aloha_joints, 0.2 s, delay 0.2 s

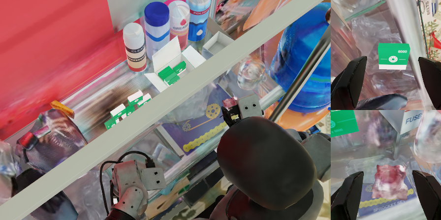R joints -1 -39 28 -55 57 26 -76, 225 -169 34, 84 -27 -48, -31 -95 0, 54. L joints -77 87 -70 -42 7 43 -82, 213 196 32, 5 13 -99, -92 40 0, 59. Camera 15 222 959, 31 -24 -92, -61 -79 0
[-1.335, 1.512, -1.226, -0.741, 0.115, 0.742, -1.429, 0.73, -0.023, -0.684, 0.492, -0.965, 0.994, 0.462, -1.334, 0.66]

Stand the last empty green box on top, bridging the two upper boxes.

[-1.292, 1.501, -1.260, -0.719, 0.139, 0.734, -1.368, 0.73, -0.023, -0.684, 0.492, -0.965, 0.994, 0.462, -1.334, 0.67]
